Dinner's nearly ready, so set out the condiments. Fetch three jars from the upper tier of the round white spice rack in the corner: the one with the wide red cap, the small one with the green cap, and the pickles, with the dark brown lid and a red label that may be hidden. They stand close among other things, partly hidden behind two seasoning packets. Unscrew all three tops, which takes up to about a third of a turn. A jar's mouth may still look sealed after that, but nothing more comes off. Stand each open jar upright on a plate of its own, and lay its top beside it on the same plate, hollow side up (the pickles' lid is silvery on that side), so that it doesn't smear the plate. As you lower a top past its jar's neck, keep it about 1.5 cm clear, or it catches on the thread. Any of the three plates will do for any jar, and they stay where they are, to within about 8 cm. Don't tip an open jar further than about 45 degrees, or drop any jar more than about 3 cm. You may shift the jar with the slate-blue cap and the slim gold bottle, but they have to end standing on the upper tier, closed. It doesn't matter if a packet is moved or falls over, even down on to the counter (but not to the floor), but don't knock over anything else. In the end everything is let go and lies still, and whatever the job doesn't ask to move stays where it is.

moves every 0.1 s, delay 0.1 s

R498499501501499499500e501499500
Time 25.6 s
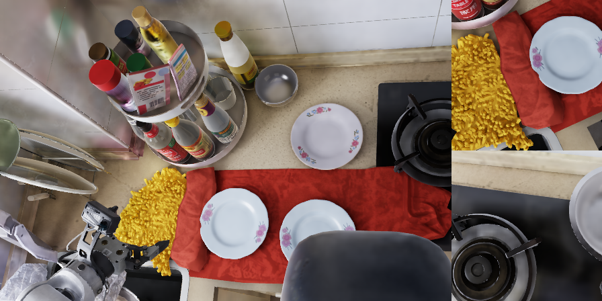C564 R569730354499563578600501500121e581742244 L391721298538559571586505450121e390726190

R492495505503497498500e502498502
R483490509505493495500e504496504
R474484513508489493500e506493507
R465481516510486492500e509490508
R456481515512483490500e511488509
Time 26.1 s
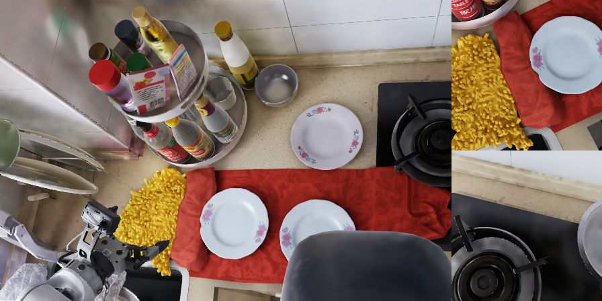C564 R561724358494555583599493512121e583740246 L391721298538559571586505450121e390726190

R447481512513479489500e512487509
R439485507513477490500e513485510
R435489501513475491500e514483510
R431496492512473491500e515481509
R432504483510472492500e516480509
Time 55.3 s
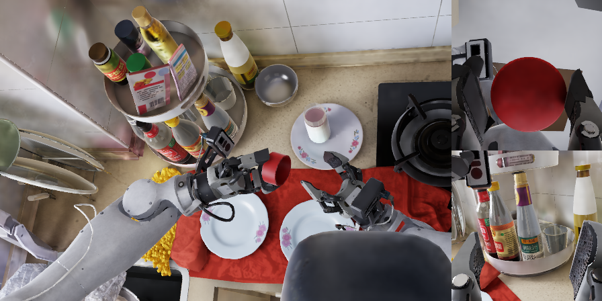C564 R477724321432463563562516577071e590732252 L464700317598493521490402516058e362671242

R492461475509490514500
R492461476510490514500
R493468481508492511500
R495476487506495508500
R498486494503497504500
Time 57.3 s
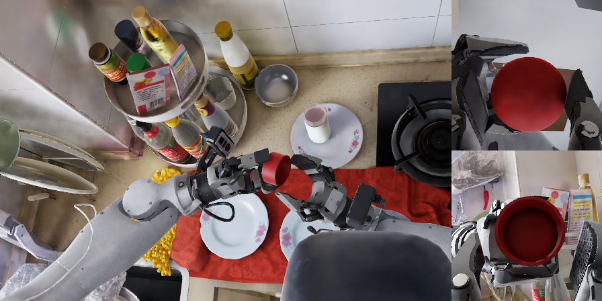C564 R467699312434438542542515589071e581733258 L464700317598493521490402516058e362671242

R493492505500501501460
R498496501500501501460
R500500500500500500460
R500500500500500500460
R500500500500500500460
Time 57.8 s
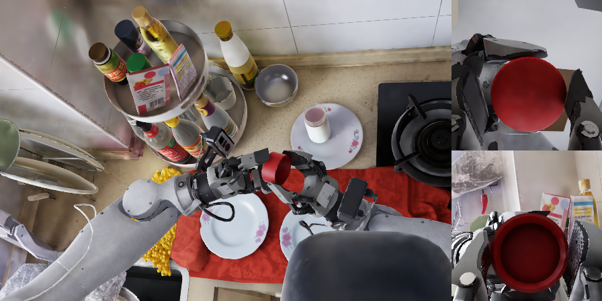C564 R464696313434437542543515589060e578732260 L464700317598493521489402516058e362671242

hold
L500500500500500500519
L500500500500500500519
L500500500500500500516
hold
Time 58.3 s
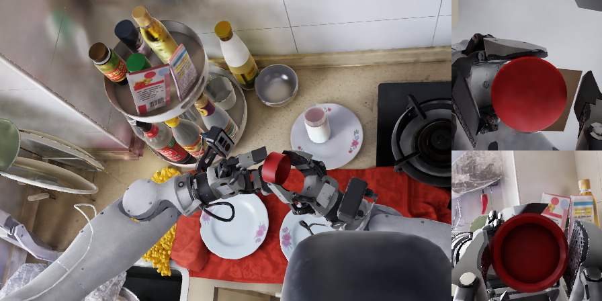C564 R464696313434437542543515589060e578732260 L464700317598493521490402516074e362671242

hold
hold
R510503494
R521505489
R528515492498500495490
R529523497495500490490
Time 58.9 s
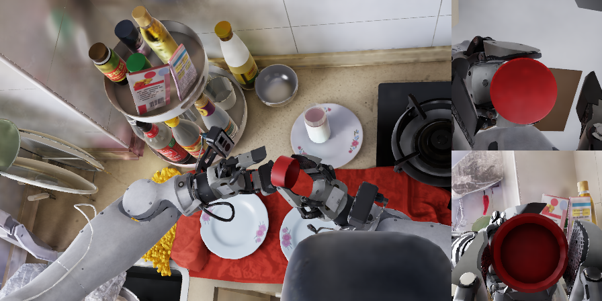C564 R469697311434438542543515589060e583731258 L464700317598493521490402516076e362671242

R521528508493501485490
R512528514492501483490
R510527516492501483490
R509527516492501483490
R509527517492501483490
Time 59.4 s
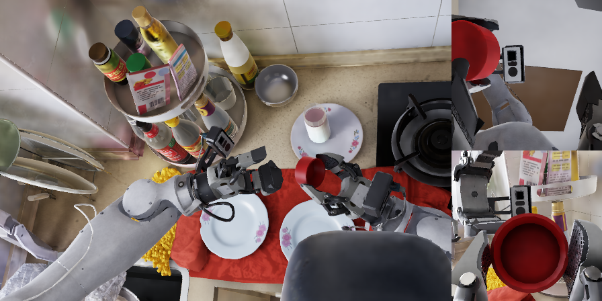C564 R477711316421465550548516586060e597724253 L464700317598493521490402516076e362671242

R509526516493501483490
R509526516493501483490
R509526516492501483490
R509526517492501483490
R509526518492501483490
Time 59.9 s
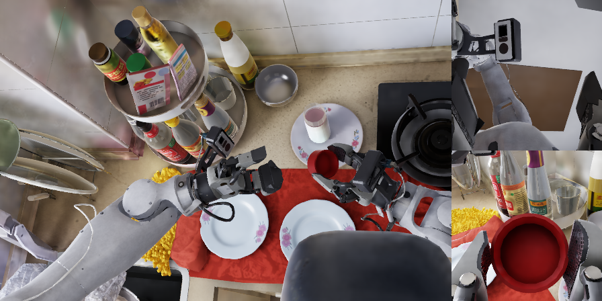C564 R481726324416500554554513583060e602716253 L464700317598493521490402516076e362671242

R510528520492501483490
R510529520493501483490
R505517512496500490490
R505516512496500491490
R507527516493500486490
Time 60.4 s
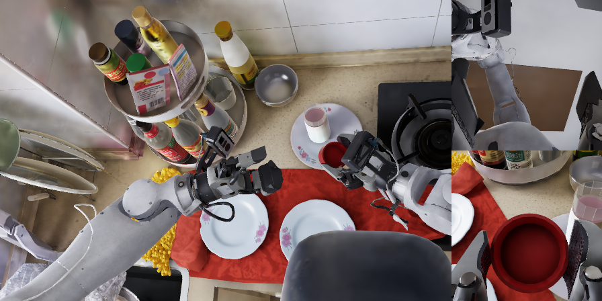C564 R486738332420528553557509581060e602711257 L464700317598493521490402516076e362671242

R506519514496501490490
R505517513496501490490
R507528516493501486490
R506519514496501490490
R505519513496500490490
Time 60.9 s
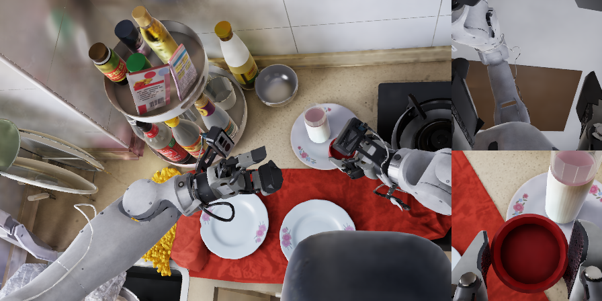C564 R489750339429551550560506580060e598708263 L464700317598493521490402516076e362671242

R507527516493500486490
R506519515495501490490
R503518514496500491490
R504528515494500488490
R502521513496501490490
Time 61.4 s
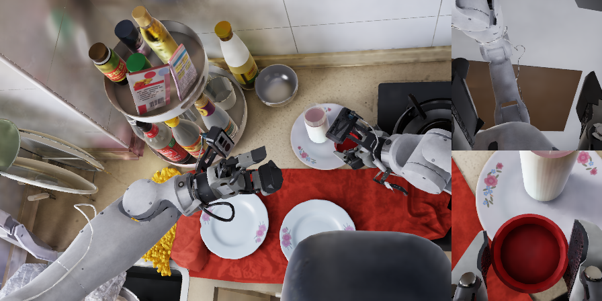C564 R492761346441568543561502579060e591706269 L464700317598493521490402516076e362671242

R496517510498500495490
R493518509
R494518507499500498490
R494516504
R494512504
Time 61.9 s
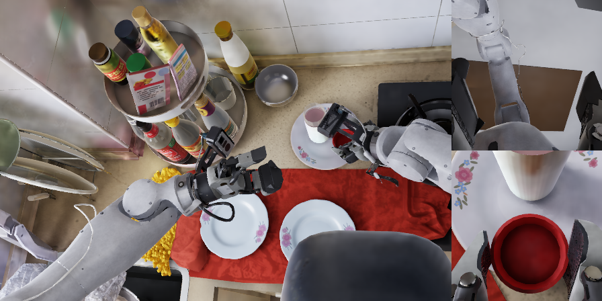C564 R490769351447574541561500579060e583707274 L464700317598493521490402516076e362671242

R495511503
R496510502
R497509501
R498509501
R498509501
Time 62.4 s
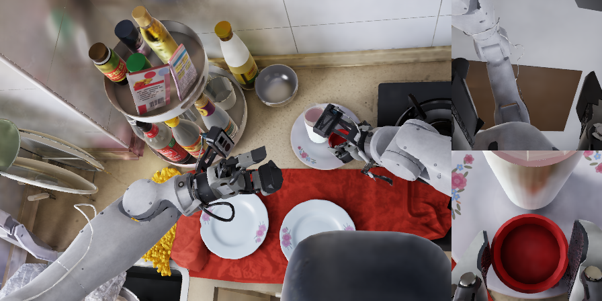C564 R488773353447574541561500579060e580708275 L464700317598493521490402516076e362671242

R498508501
R499506500500500500514
R500504500500500500514
R501503500500500500511
R501502500
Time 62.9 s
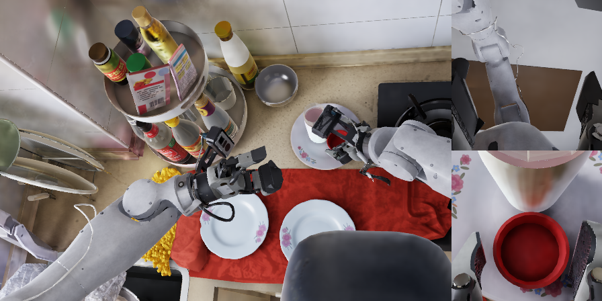C564 R487775353447574541561500579071e578709275 L464700317598493521490402516076e362671242

R501502499
R501502500
hold
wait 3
R504489497
R508478494
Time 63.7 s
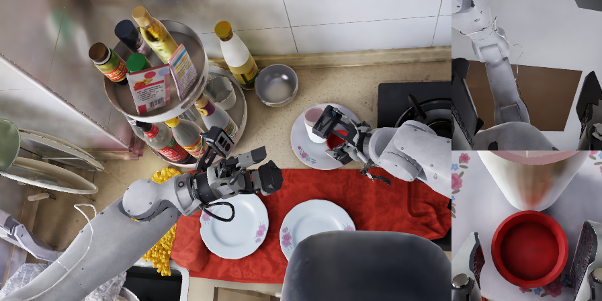C564 R488776353447574541561500579072e579709275 L464700317598493521490402516076e362671242

R512463491
R515456488501499502500
R513460480503494507500
R512467473504490511500
R511477469504489512500
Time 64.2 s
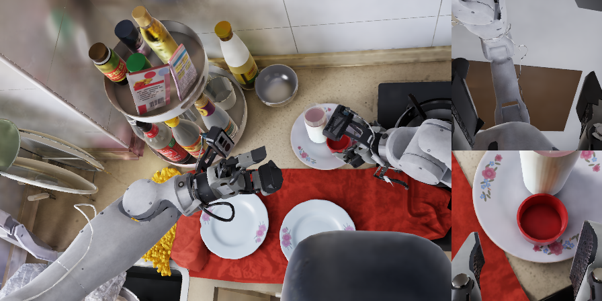C564 R492759344439570538555502583072e591704270 L464700317598493521490402516076e362671242

R509482469504488513500
R508485467503488513500
R509485469503489513500
R508484469504488513500
R508485469504488513500
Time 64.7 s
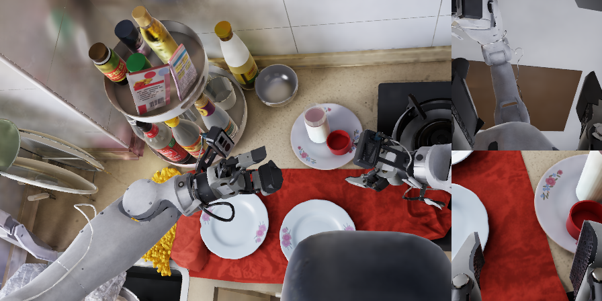C564 R495750328417549526533506594072e604704259 L464700317598493521490402516076e362671242

R507485469503489513500
R507486472503490512500
R505491482502493507500
R503493486502495506500
R502491485502494507500
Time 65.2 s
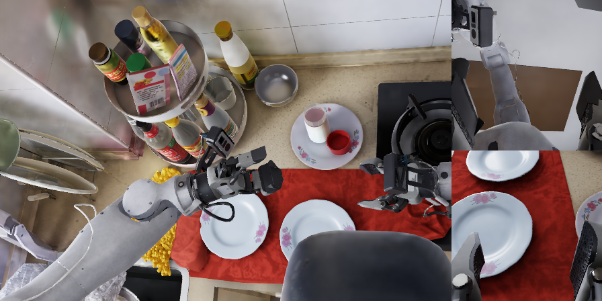C564 R498744314406531512514505599072e609705251 L464700317598493521490402516076e362671242

R503493485501495506500
R503493490502496504500
R502495492501497503500
R501495494501498503505
R501496493501497503505
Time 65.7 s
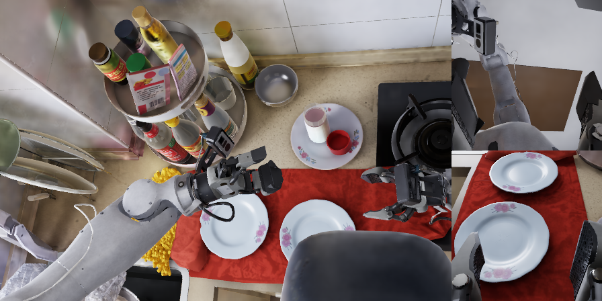C564 R499741308403522505506504600073e610706249 L464700317598493521490402516076e362671242

R500495493501497503500
R501496495501498503500e501495501
R502496495501498503500e501494502
R502498498
hold
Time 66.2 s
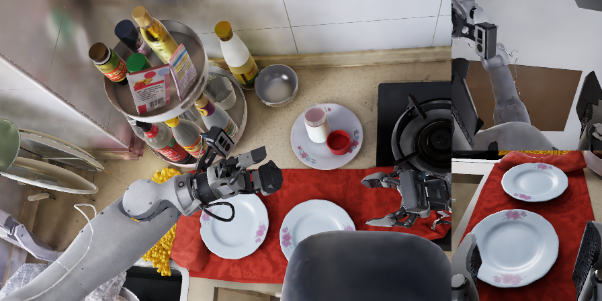C564 R499739305401517501501502600076e610706249 L464700317598493521490402516076e362671242

hold
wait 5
L499499501502502502500e501497502
L496494505509505509500e502491504
L491489512519508519500e504483505
L483478520527509527500e506476506
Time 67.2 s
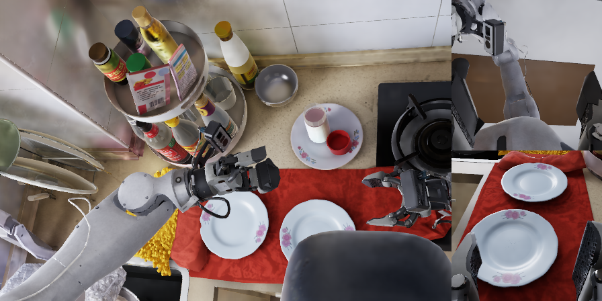C564 R499739305401517501501502600076e611705249 L463699318599501515499400508076e362668243

L473468530530508533500e508471505
L464456539532504537500e510467503
L456441543532499537500e512466500
L451427540529495535500e512466497
L452419534526491530500e513469495
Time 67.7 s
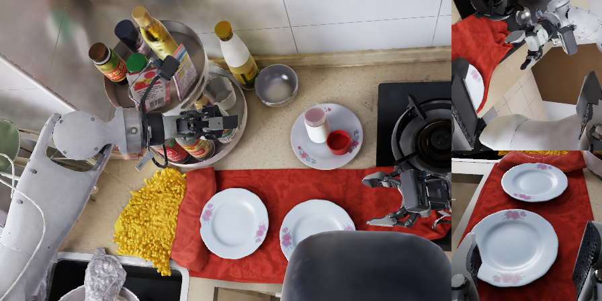C564 R499739305401517501501502600076e611705249 L445680334582553521556428459076e367654244

L458420523522489523500e511474493
L468432513516490516500e509480493
L481456506510493509500e506487495
L493481502504497503500e502495498
L498496500
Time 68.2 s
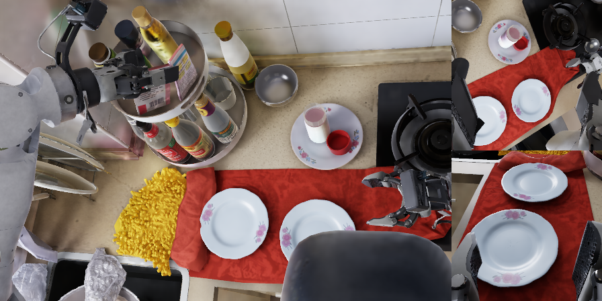C564 R499739305401517501501502600076e611705249 L429649343558565548580463454076e371644242

hold
hold
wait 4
L493503508501498502500e501500503
L475511527501493505500e503499510
L453521547501487510500e507499520
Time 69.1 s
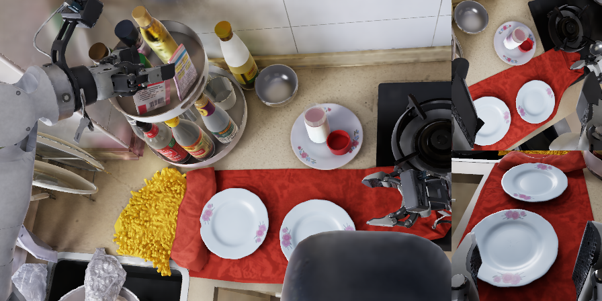C564 R499739305401517501501502600076e611705249 L425650346555566551583466456076e372644244

L433533560501482514500e509501528
L423541562500480517500e510504532
L419546555498480518500e511508535
L426544543497483518500e511510532
L440538529497487515500e509511526
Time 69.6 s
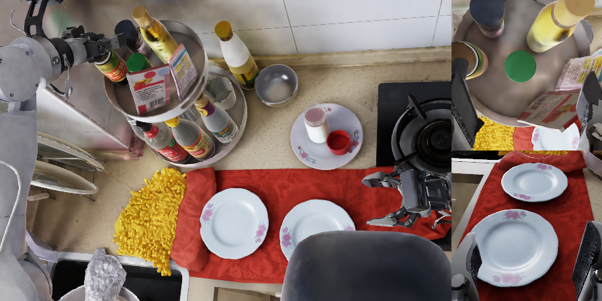C564 R499739305401517501501502600076e611705249 L388668375514576564599493486076e376645256

L464524516498493509500e506508516
L487510506499498503500e503503507
L499501502
L502499501
L502500501
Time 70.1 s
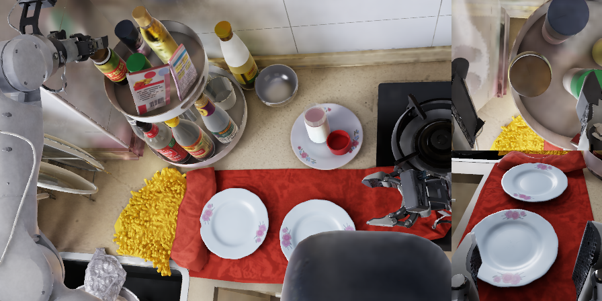C564 R499739305401517501501502600076e611705249 L375676381500578563600504496076e378648263

L502500501
hold
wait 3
L500504501500500500489
L500507502500500500489
L500508502499500500493
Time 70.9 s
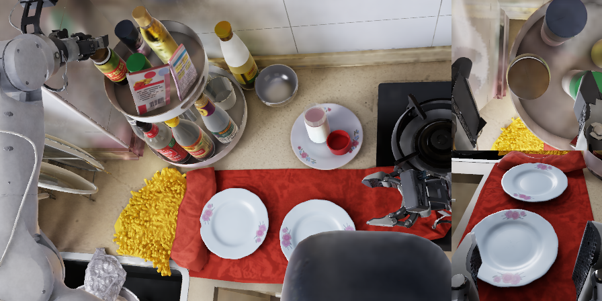C564 R499739305401517501501502600076e611705249 L375677381500578563600504495069e378648263

L500508501499500500493
L500507501500500500494
L500507501
L499507501
L499506501
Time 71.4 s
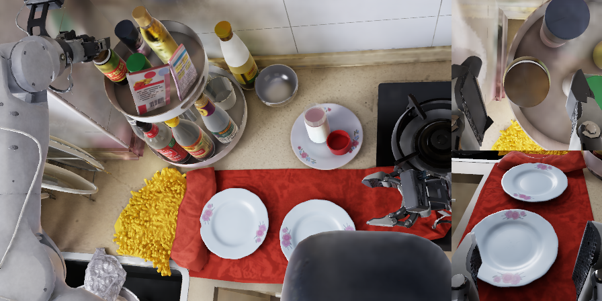C564 R499739305401517501501502600076e611705249 L375680382500578563600504495060e378649263

L499506501
L499506501
L499506500
L499505500
L499505500
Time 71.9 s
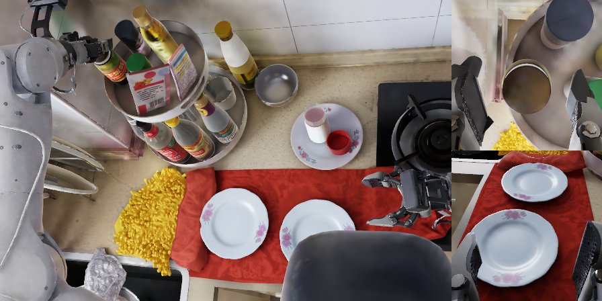C564 R499739305401517501501502600076e611705249 L375682383500578563600504495060e378650264

L499505500
L499505500
L499505501
L499505501
L499505500
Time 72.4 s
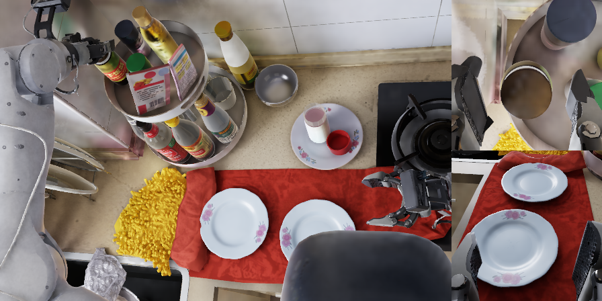C564 R499739305401517501501502600076e611705249 L376684384500578563600504495060e378650264

L499504500
L499504500500499500460
L498503500500499500460
L499502499500500500460
L499502499499500500460
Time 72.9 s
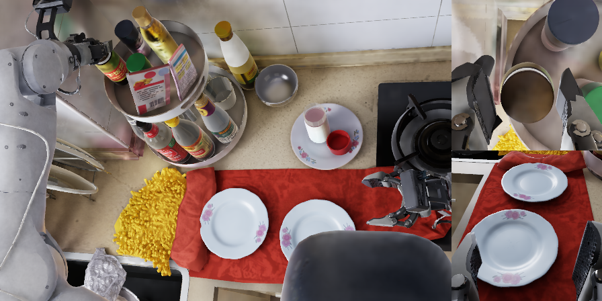C564 R499739305401517501501502600076e611705249 L376685384500578563600504496044e378651264

L499502499499500500460
L499502499499500500460
hold
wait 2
L502487498501503501490e500497497
L507450491505509504490e501488491
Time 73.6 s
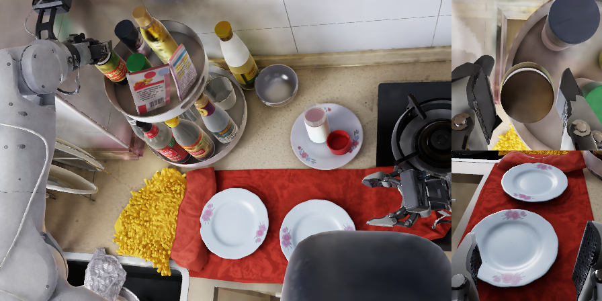C564 R499739305401517501501502600076e611705249 L375685384500578562600504494044e378650263

L511406482511515508490e502477482
L510380472515517511490e503472476
L504390466514514512490e503475475
L500424473510508508490e502484482
L500463487506502503490e501493491
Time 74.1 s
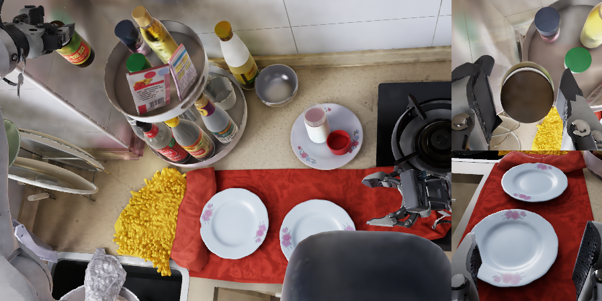C564 R499739305401517501501502600076e611705249 L378646371504570571593523473044e378641256

L502487497503500501490
L502493500
L501493500
L501493500
L502493500
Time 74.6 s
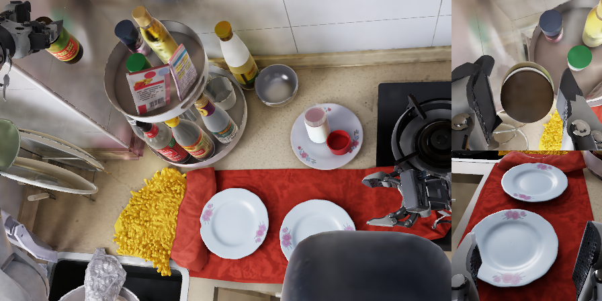C564 R499739305401517501501502600076e611705249 L378641369503568573593525473044e378640254

L502494500
L501496500
L500498500
hold
hold
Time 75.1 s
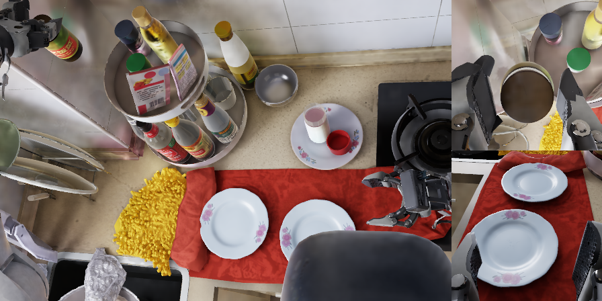C564 R499739305401517501501502600076e611705249 L379639369503567574593525473044e379639253

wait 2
L512498500501505501490e500498498
L543494499504518504490e501493492
L580494491506532505490e502488483
L601500475506539503490e502485477
L599509459503538499490e501486473
L579514454500532496490e501489475
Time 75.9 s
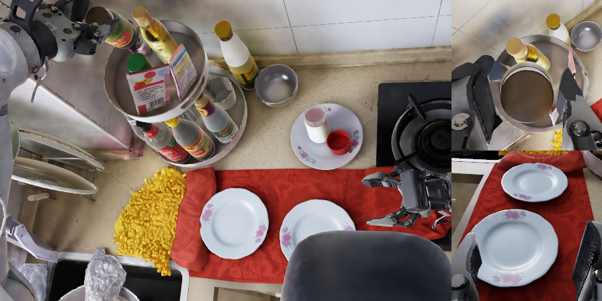C564 R499739305401517501501502600076e611705249 L414637361537561570569533435044e379635247

L547511466499520496490e501493483
L516506486498506498490e500497493
L502503497
hold
hold
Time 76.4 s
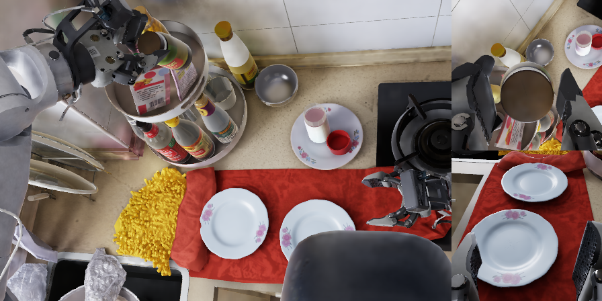C564 R499739305401517501501502600076e611705249 L431640350555559558552530420044e380632241

hold
L504505501500501501490e501500502
L513518504499503503490e503499506
L525537508497505506490e507497513
L537557508495509509490e510496519
L547573503494513511490e513497525
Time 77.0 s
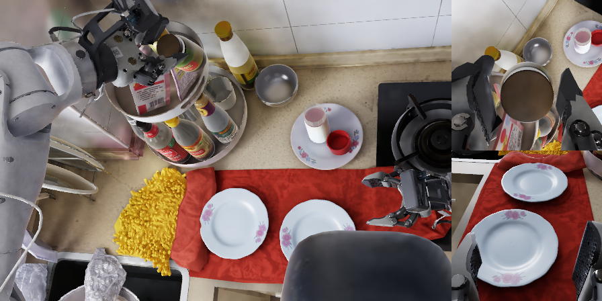C564 R499739305401517501501502600076e611705249 L438650352555563555546531417044e381632245

L555587494493516511490e515499528
L559597482492519510490e516501531
L560602466490523509490e518504534
L558601450489525507490e519507535
L553594437488526504490e518510534
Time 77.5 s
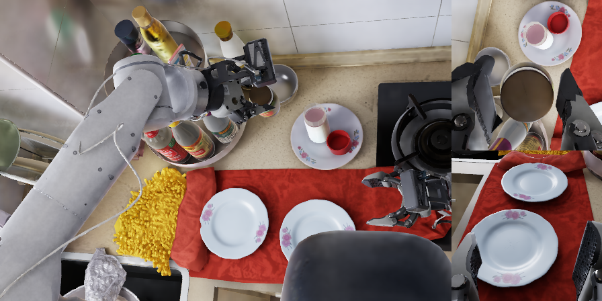C564 R499739305401517501501502600076e611705249 L467695343557577528510527404044e389632259

L545583427486526502490e517512532
L536568425486523500490e516513528
L528552430488520499490e513512523
L518536444490515498490e510510517
L510520465493509499490e506507511
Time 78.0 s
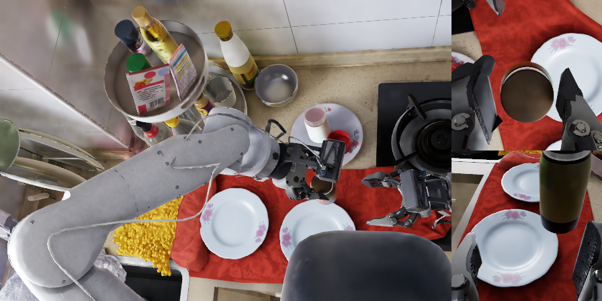C564 R499739305401517501501502600076e611705249 L486729308560579487470507405044e397637272

L503509486497503500490e502503505
L500503496
L499502498
L499502499
L499502499
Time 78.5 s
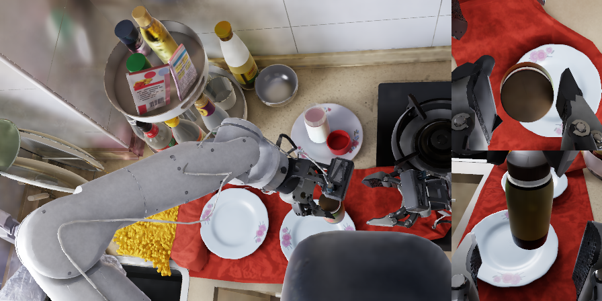C564 R499739305401517501501502600076e611705249 L488732302559578481465504406044e398639275

L499502499
hold
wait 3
R491509499
R483518499
R476520497
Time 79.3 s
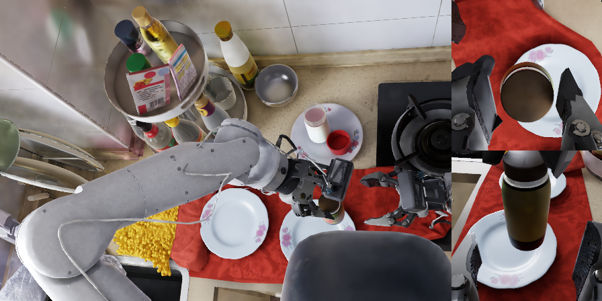C564 R497741305402517501501501600076e609706250 L487732302559578481465503406044e398639275

R476516498
R479512497
R483510498
R490506499
R491504499e495498507
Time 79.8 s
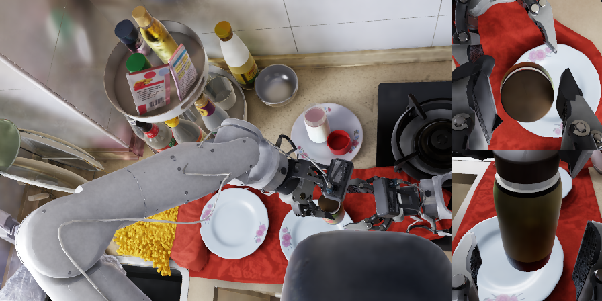C564 R487747305401517501501502600076e604711255 L487732302559578481465503406044e398639275

R491503500e495498507
R491501499
R492501500
R492501500
R492501500
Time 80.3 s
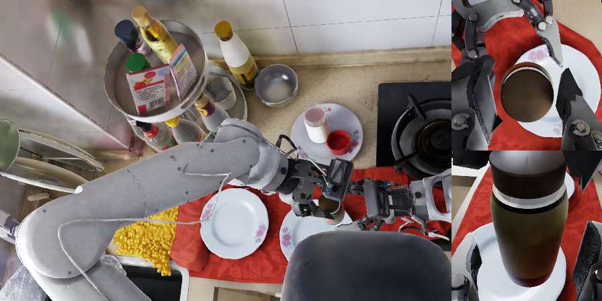C564 R483747305401517501501502600076e602711257 L487732301559578481465503406044e398639275

R493501500
R495502500500500500460
R498502500500500500460
R499502500500500500460
R500501500499500500460
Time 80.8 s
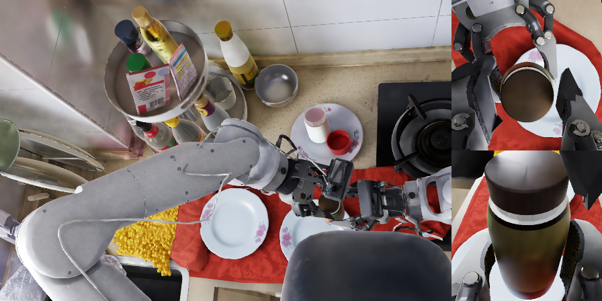C564 R481747305401517501501502600054e601712258 L487733301559578481465503406044e398639275

R500501500499500500460
R500501500500500500460
R500501502500503500490 L500499502500497500490
R499501504500507500490 L500499504500494500490
R499500506500513500490 L500499506500490500490
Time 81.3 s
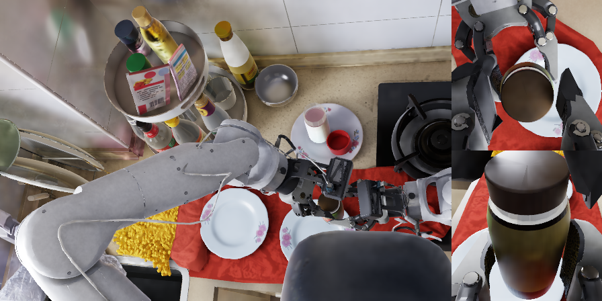C564 R480748305402517504504502600054e601712258 L487733302560578483468503405044e398638274

R499500508499517500490 L499498509500486500490
R499499507499518500490 L499497508500484500490
R499500507499518500490 L499498508500485500490
R498500506499518500490 L498498508500485499490
R498500507499518500490 L498498508499485499490
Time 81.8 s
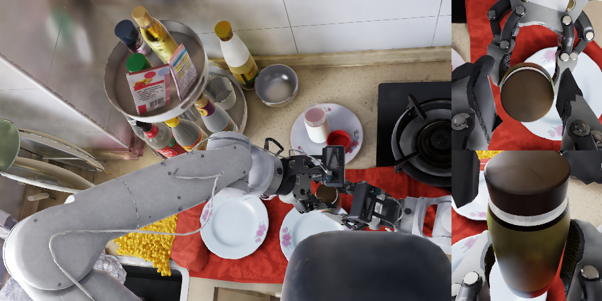C564 R480748311408517535536501593054e604715253 L487733308562578500495504400044e397635270

R498500506499518501490 L498497508499485500490
R498500507500518501490 L498497509500485500490
R498501506499517500490 L497496508500485500490
R497501506499517500490 L497496508500485500490
R497498505500515501490 L497498507500487501490
